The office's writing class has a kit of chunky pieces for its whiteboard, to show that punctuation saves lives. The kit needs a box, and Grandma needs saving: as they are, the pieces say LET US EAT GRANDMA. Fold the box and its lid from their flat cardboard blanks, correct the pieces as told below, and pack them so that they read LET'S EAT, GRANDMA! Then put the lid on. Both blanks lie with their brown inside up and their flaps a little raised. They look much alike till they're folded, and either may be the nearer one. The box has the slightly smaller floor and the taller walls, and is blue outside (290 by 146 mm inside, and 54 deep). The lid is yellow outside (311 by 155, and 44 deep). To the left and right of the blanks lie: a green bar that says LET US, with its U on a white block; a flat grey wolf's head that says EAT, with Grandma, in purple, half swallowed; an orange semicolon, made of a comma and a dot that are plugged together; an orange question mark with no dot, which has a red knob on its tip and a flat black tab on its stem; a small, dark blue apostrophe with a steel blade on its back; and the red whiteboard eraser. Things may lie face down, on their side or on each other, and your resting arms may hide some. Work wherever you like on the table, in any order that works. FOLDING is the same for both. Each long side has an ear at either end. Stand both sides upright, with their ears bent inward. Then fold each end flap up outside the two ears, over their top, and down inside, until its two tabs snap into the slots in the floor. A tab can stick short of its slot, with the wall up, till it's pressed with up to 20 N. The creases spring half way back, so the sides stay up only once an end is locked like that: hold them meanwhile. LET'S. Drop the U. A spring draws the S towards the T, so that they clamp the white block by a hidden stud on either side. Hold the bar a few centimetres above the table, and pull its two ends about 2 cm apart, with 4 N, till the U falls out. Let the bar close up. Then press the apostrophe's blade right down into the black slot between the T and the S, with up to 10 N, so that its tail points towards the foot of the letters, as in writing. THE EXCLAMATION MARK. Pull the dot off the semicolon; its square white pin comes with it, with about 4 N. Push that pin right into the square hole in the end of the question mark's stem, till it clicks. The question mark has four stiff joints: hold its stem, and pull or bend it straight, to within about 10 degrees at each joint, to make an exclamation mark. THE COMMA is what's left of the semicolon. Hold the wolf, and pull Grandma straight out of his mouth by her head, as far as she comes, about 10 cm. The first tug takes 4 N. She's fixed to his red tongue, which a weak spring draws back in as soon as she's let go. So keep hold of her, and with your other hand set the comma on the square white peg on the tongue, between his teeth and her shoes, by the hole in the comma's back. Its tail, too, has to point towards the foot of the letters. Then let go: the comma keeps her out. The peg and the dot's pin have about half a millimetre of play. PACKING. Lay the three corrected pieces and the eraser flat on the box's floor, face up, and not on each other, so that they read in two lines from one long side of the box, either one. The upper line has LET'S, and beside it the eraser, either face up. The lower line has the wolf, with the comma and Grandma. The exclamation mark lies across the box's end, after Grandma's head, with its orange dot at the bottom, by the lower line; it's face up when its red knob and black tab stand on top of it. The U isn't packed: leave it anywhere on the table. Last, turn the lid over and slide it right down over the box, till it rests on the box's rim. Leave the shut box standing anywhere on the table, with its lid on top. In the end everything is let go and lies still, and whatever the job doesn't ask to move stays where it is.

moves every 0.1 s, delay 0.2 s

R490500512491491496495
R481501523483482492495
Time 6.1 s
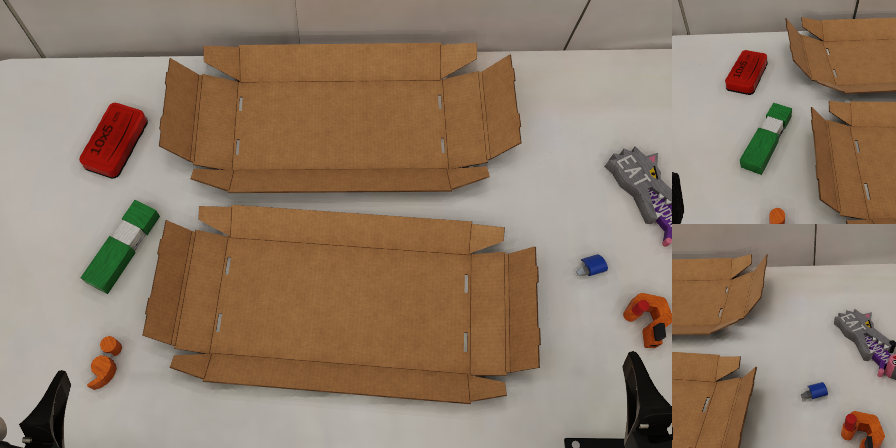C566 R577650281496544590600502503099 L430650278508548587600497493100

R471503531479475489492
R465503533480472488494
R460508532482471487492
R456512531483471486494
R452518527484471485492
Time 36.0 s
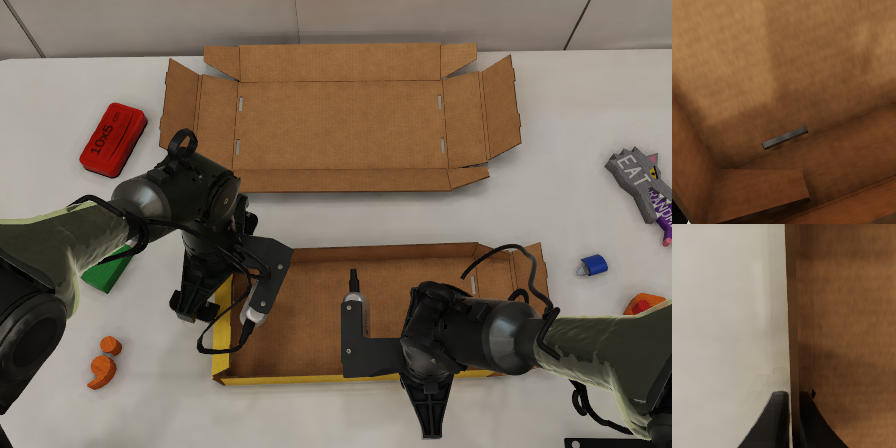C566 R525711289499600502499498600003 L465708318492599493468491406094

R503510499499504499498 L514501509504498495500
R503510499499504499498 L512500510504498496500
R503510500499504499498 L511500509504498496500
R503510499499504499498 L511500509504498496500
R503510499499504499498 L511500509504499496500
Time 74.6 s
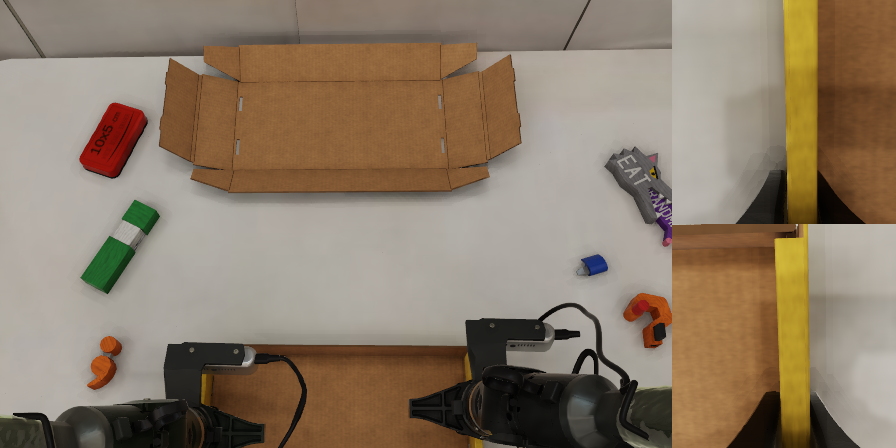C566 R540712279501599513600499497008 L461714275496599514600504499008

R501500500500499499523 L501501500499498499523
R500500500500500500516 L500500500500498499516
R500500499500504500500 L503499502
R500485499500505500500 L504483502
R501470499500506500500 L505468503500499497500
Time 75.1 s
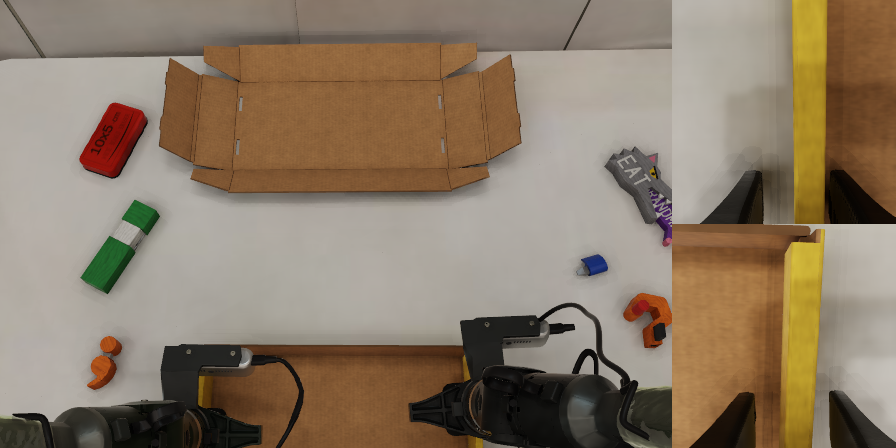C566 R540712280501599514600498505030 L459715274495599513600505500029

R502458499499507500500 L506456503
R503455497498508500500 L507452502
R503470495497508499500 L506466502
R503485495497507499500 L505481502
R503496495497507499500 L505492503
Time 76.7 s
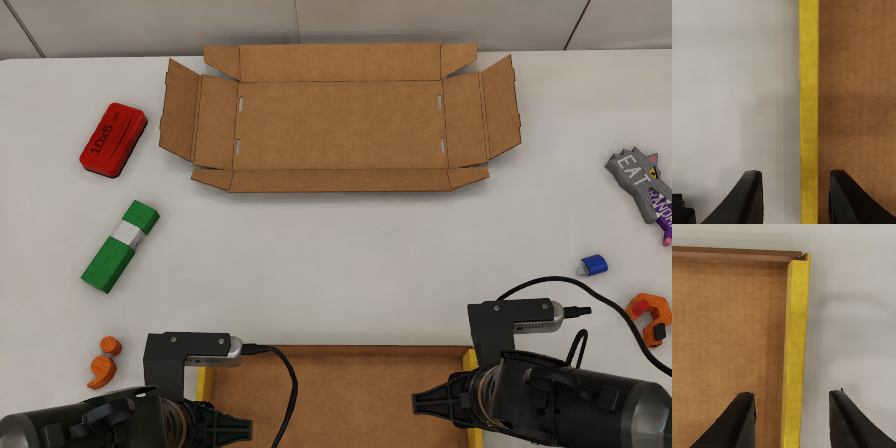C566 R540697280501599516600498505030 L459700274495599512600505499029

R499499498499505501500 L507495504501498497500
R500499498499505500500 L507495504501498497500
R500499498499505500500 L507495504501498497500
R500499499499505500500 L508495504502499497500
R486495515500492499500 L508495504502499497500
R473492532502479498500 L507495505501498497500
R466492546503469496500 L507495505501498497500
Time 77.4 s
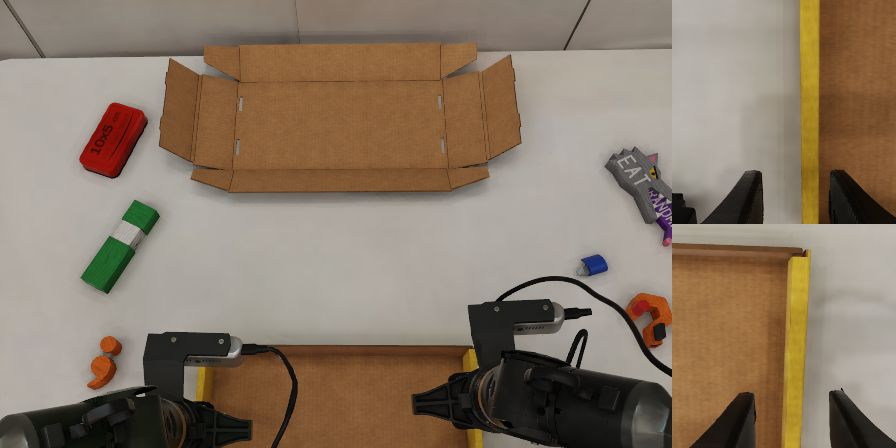C566 R537696282500599516599498510030 L459700274495599512600505499029

R466494552504465495500 L507495505501499497500
R469496557505464494505 L508495504501499497500
R471498559506464494505 L508495504502499497500
R475500562507464493500 L508495504502499497500
R478502564507464492500 L507495505501498497500
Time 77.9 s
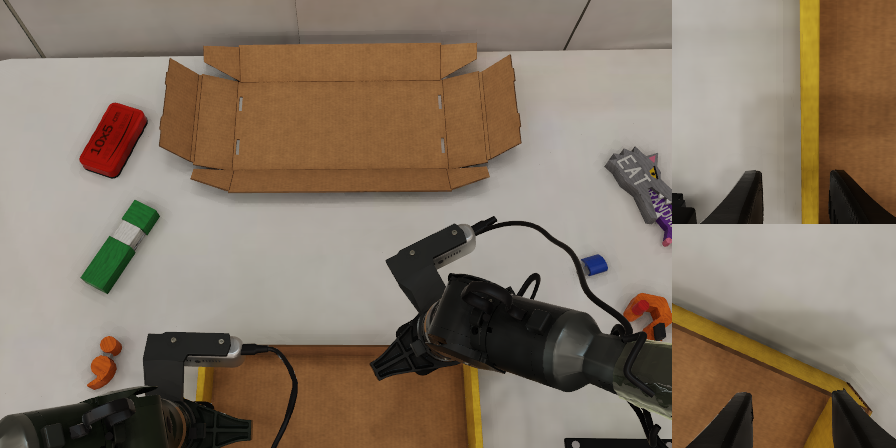C566 R525694301499598520584490553034 L459700274495599512600505499029

R483504566507464491500 L507495505501498497500
R487505567507465490500 L508495505501498497500
R492507568507466489500 L508495504502499497500
R495508568508466489500 L507495504501499497500
R500510568508467488506 L507495505501499497500
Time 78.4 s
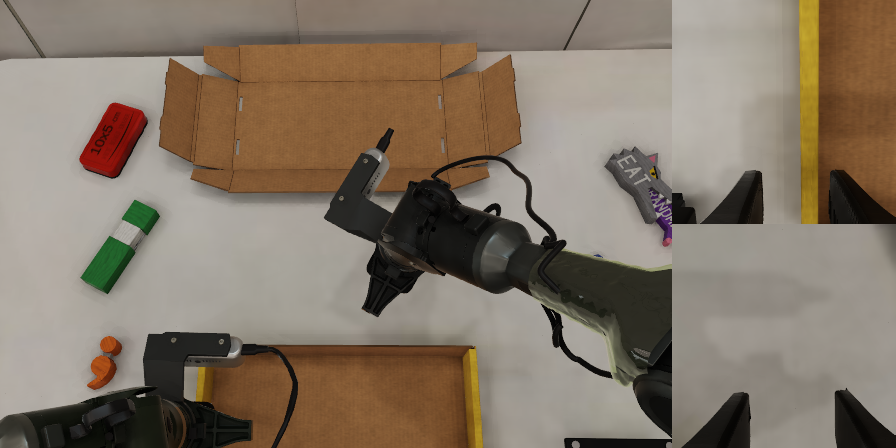C566 R518697330499596528537474589034 L459700274495599512600505499029

R503511568508467487506 L507495504501498497500
R503508545505479491500 L507495504501498497500
R502504523503490496500 L507495504501498497500
R501501508 L508495504502499497500
R499500505 L508495504502499497500
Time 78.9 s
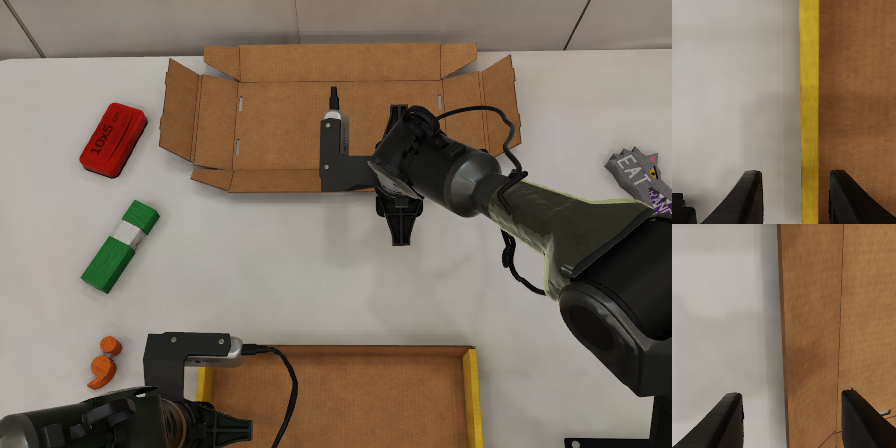C566 R520700348501594534500466594040 L459700274495599512600505499029

R498500504500503502500 L507495505501498497500
R498500503500503502500 L507495505501498497500
R498500503500503502500 L508495505501499497500
R499501502500503502500 L508495505502499497500
R499501502500503502500 L508495504502499497500
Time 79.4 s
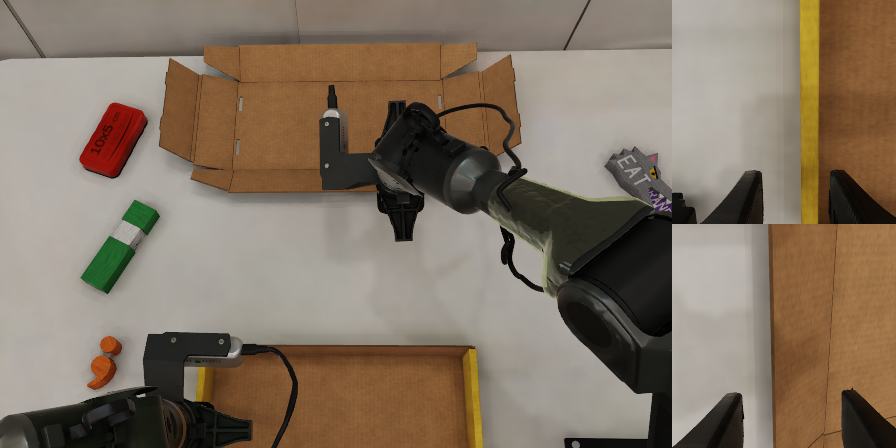C566 R520700349501594535499465594040 L459700274495599512600505499029

R499501502500503502500 L507495504501499497500
R499501502500503502500 L507495505501498497500
R499501502500503502500 L507495505501498497500
R499501501500503502500 L508495505502499497500
R499501501500503502500 L508495504502499497500
L507495504501499497500
L507495505501498497500
L507495505501499497500
L507495504501499497500
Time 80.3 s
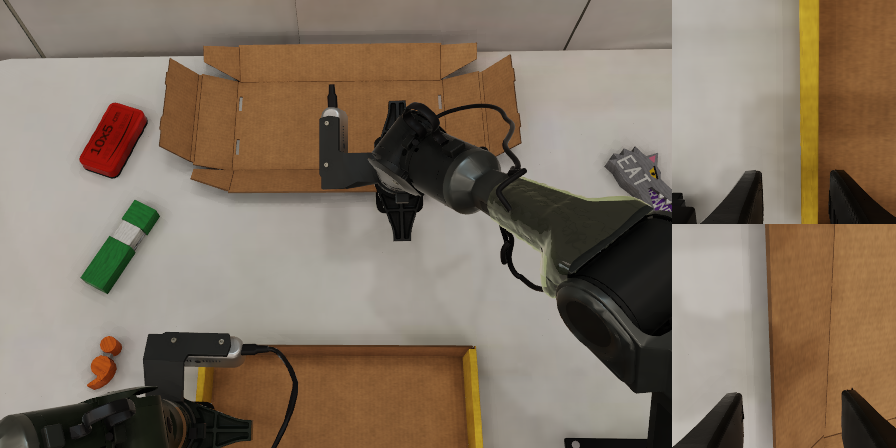C566 R519700349500594535500465594040 L459700274495599512600505499029

R499511504 L508495504501499497500
R499519506 L508495504502498497500
R499523508 L508495504502498497500
R500516506 L507495505501498497500
R500512506 L507495505501499497500
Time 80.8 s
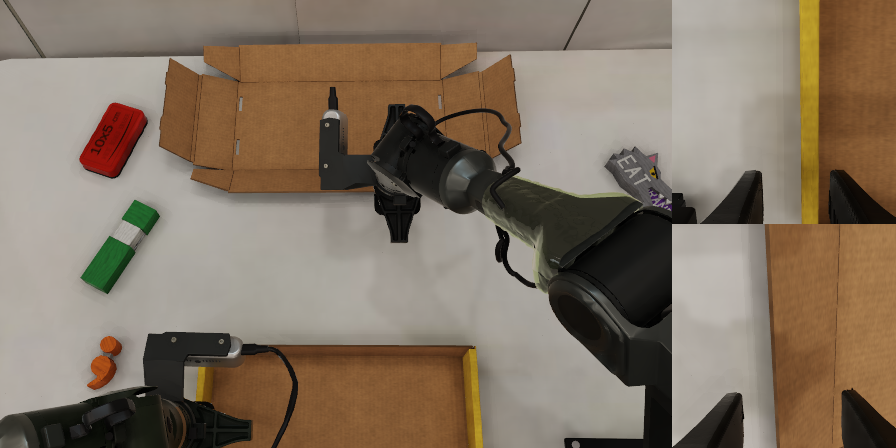C566 R519706350500594534502466594040 L459700274495599512600505500029

R500510506 L507495505501499497500
R499510506 L508495505501499497500
R500509505 L508495504501499497500
R500508505 L508495504502499497500
R500507505 L508495504502499497500
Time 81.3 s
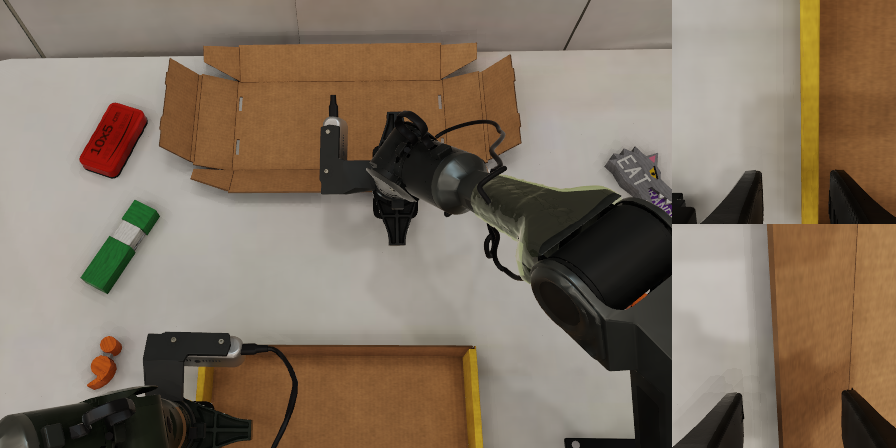C566 R519711352500594534502466594040 L459700274495599512600505499029

R500507505 L507495505501499497500
R500506504 L507495504501498497500
R500504503 L507495504501498497500
R500501502 L507495505501499497500
R500499502 L508495505501499497500
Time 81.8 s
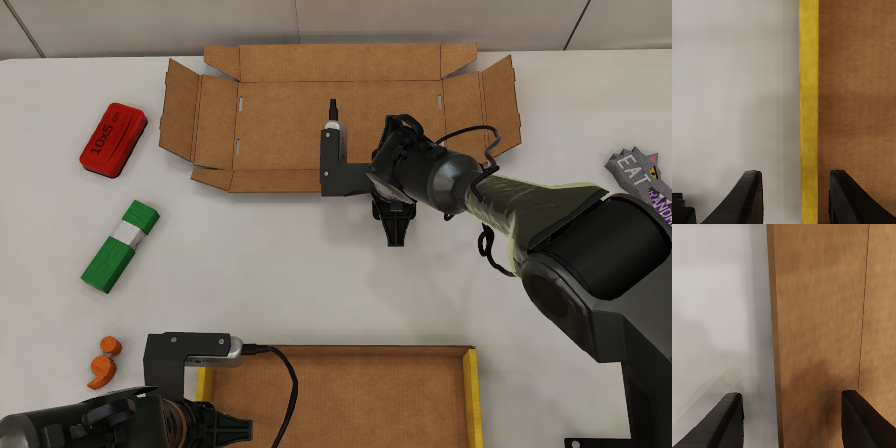C566 R519714353500594534502466594040 L459700274495599512600505499029

R500499502 L508495504502499497500
R500498502 L508495504502499496500
R500499502 L507495504501498497500
R501499502 L507495504501498497500
L507495504501498497500
L508495505501499497500
L508495505502499497500
L508495504502499496500
L508495504501498496500
L507496504501498497500
R500500503500500500483 L507496504501499497500
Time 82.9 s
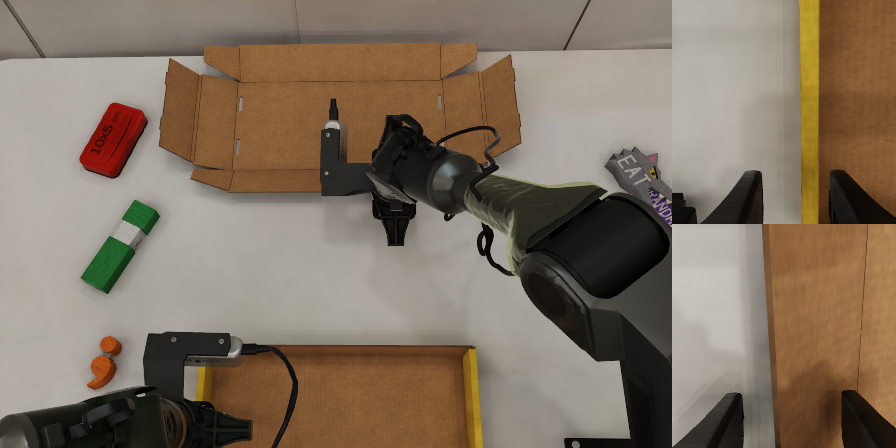C566 R519714353500594535502465594040 L459700274495599512600505499029

R499501505500500500483 L508495504501499497500
R500501504500500500484 L508495504502499497500
R501502501499500500492 L508495504502498496500
L507495505501498497500
R501503497 L507496505501498497500
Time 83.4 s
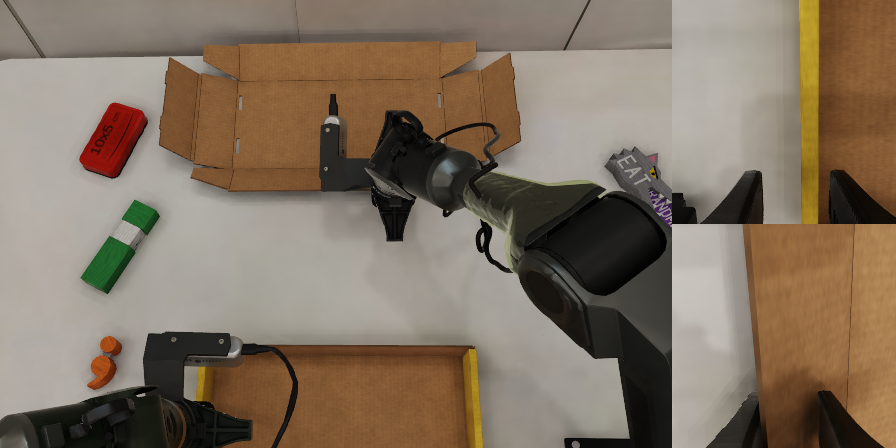C566 R518713355500593536502464593019 L459700274495599512600505499029

R501504497 L507496504501499497500
R501503497 L508495504501499497500
R501501498498500499493 L508495504502499497500
R501499499498500499493 L508495504502499497500
R502499500498500499492 L507495505501498497500
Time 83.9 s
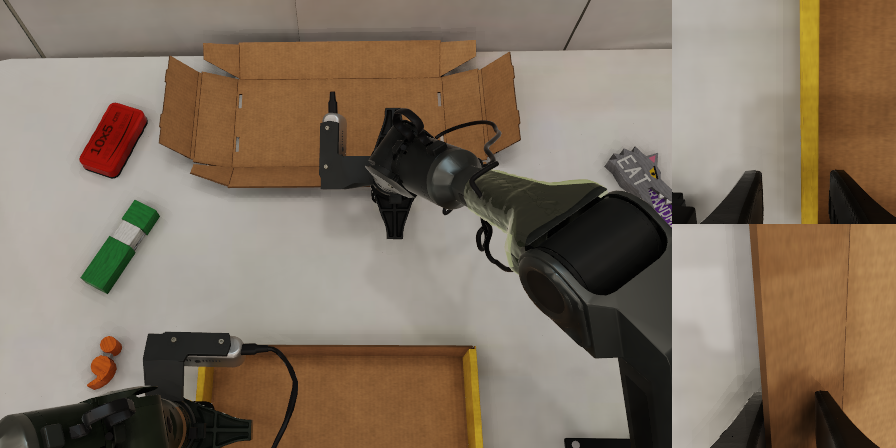C566 R518713356499593537502463593017 L459700274495599512600505499029

R503499499498501499495 L507496505501498497500
R503500500497501499488 L507496505501499497500
R503501500497501499490 L507495504501499497500
R504503498496501498500 L507495504501499497500
R505506497495501498500 L508495504502499497500
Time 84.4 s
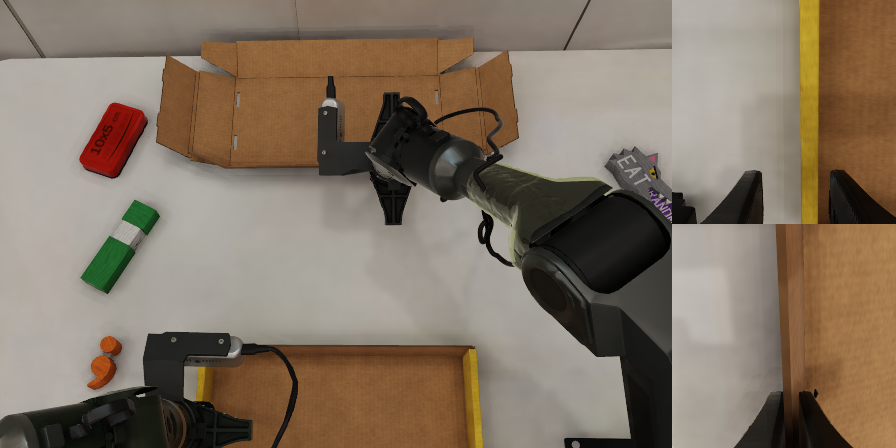C566 R518709361498592540502460592002 L459700274495599512600505499029

R504506497495501498500 L508496504502499497500
R504506496496500498500 L507496505501498497500
R504506495496501498498 L507495505501498496500
R504506494496501498498 L507495504501499497500
R504506494496501498498 L508495504501499497500
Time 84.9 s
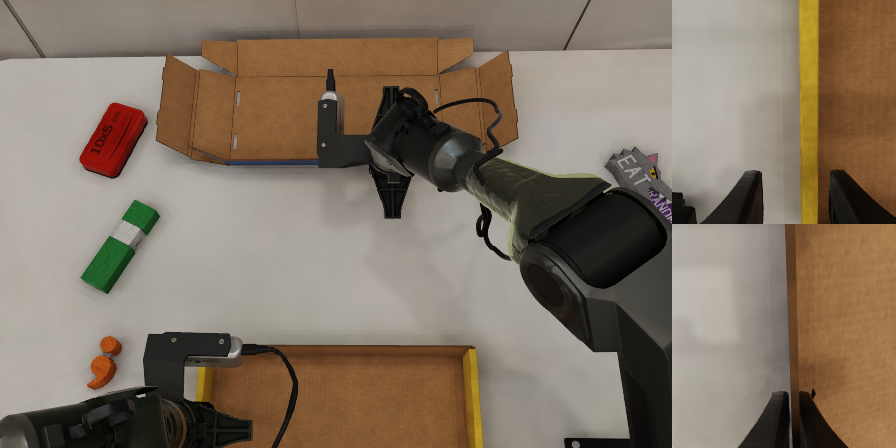C566 R517709361498592538502462592003 L459700274495599512600505499029

R505506493497501498498 L508496504501499497500
R505506493497500498498 L507496504502499497500
R505506493497501498498 L508495504502499497500
R505507493497501498498 L507495505501499497500
R505507493496501498498 L507496504501498497500
R505506493497500498498 L507496504501499497500
R505506493497500498498 L508495504501499497500
R505506493497501498498 L507495505501499497500
R505507493496501498498 L507496504501499497500
R505507493496501498498 L508495504502499497500
R505506493497500498498 L508495504502499497500
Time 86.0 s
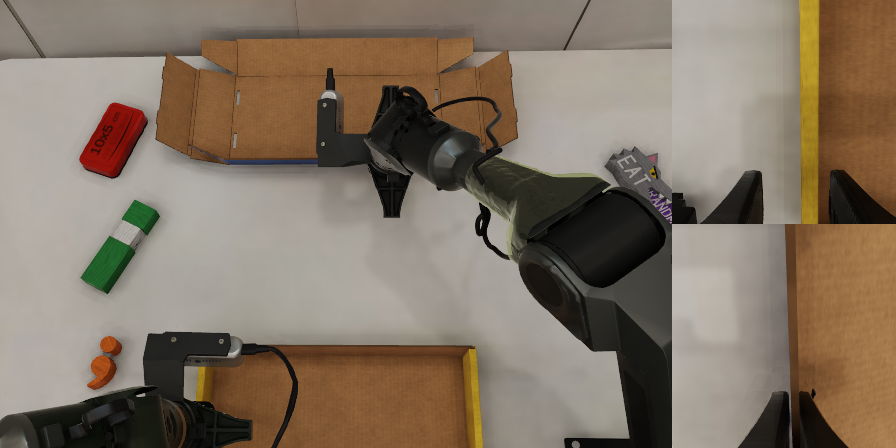C566 R517709361498592538503462592003 L459700274495599512600505499029

R508506480494500498498 L513492511501506498505
R511506466491500498498 L518489518500513500505
R514506455489500498498 L522488524500520501506
R514505450489500498498 L522488525499522502505
R514505449489500498498 L520488526499523502507
R512504449489499498498 L519489527499523503505
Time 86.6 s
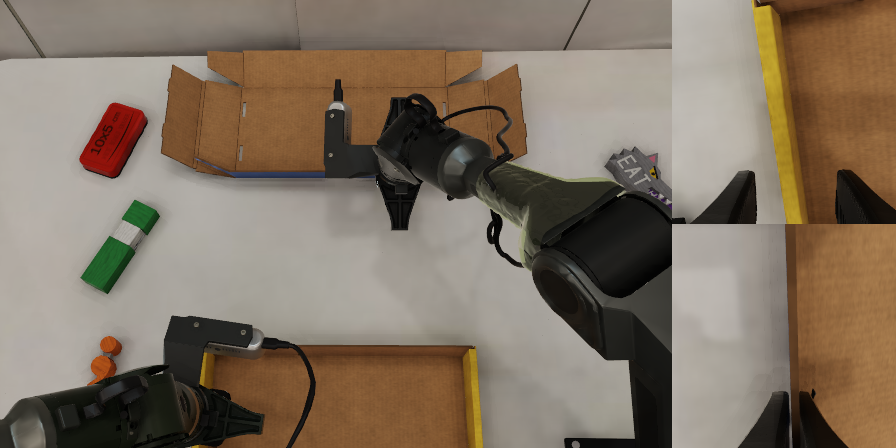C566 R521709353498595532504468595003 L464698279494599512598508481037

R511504449489499498498 L517489528499522502506
R511503449489499498498 L516490528499522502500
R511502448488499498498 L515490529498522502506
R512502448488499498498 L514490530498522502505
R513502447488499498498 L513491531498522501507
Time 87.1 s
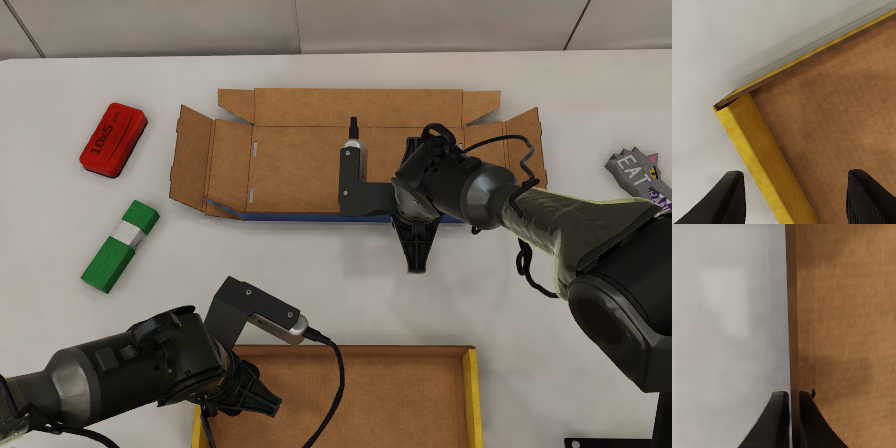C566 R525708335498598521504479598003 L469695290492599511584512447047

R513502447488499498498 L512491531499522501505
R513501447488499498498 L510492531499521501506
R513501447488499498498 L509492532499521500505
R514501446488499498498 L508493533498521500507
R514501446488499498498 L507493533498521500505
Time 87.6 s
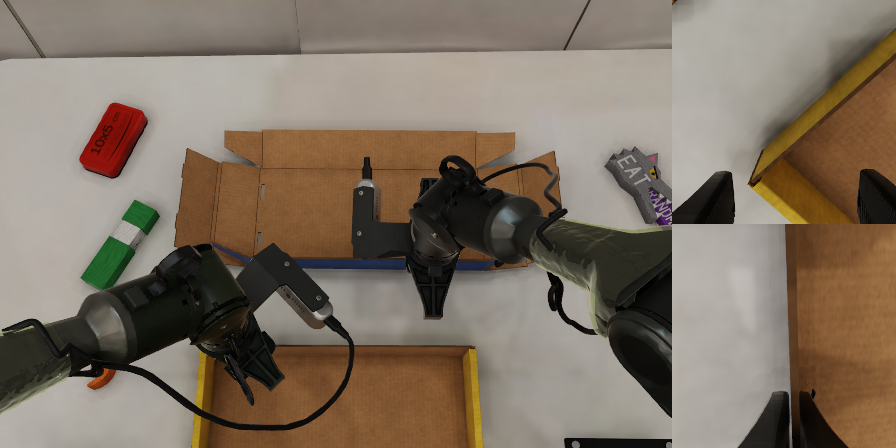C566 R528707320498599511504489599003 L472693299491599509565513425056

R511502460491499498498 L505493533499521500506
R507502473493499498498 L504493533499521500500
R505502483495499498498 L502494533499521499506
R505502486496499498498 L501494533499520499505
R505509486496499498498 L500494533499520499507
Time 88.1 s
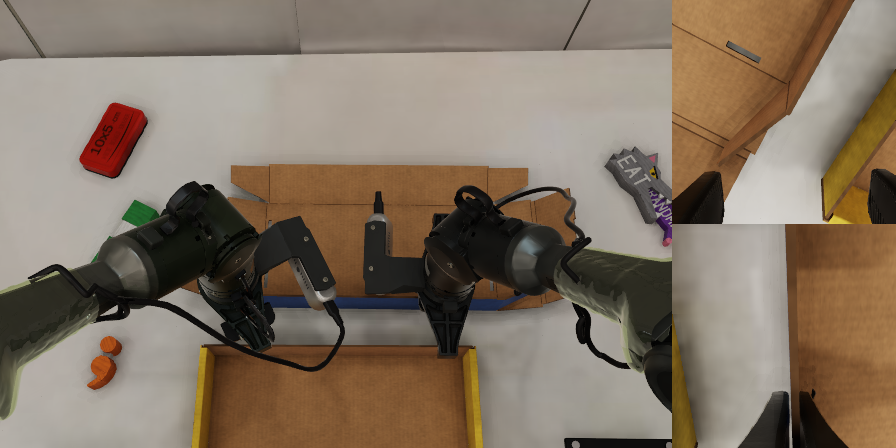C566 R531707310498600505504495600003 L473693310491599507539510408066

R505515486496499498498 L499494533499520499505
R504514487496499498498 L498495533499520499506
R504511487496499498498 L497496532499520499505
R504508488496499498498 L496496532499520498507
R505508488496499498498 L494496532499520498505
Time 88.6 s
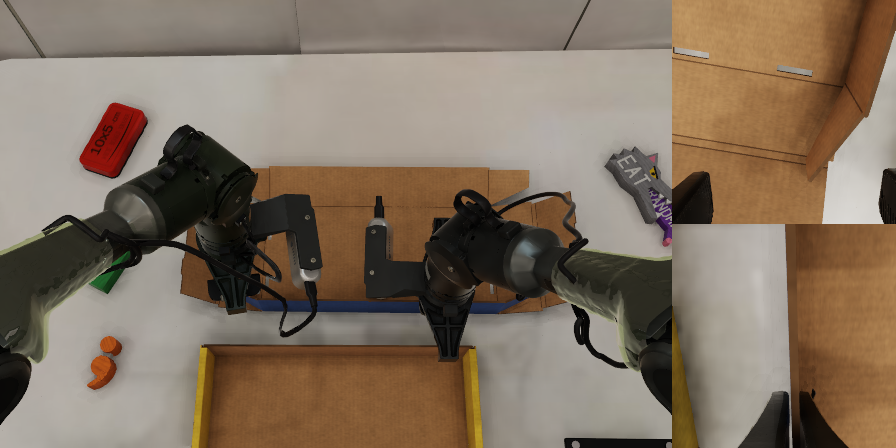C566 R531708309498600505504495600003 L471693322492600505510506401076

R505508488496499498498 L493496532500520498506
R505508488496499498498 L492496532500519498500
R505508488496499498498 L491496531500519498506
R505508488496499498498 L490496531500519498505
R504508488496499498498 L489497530500519498507
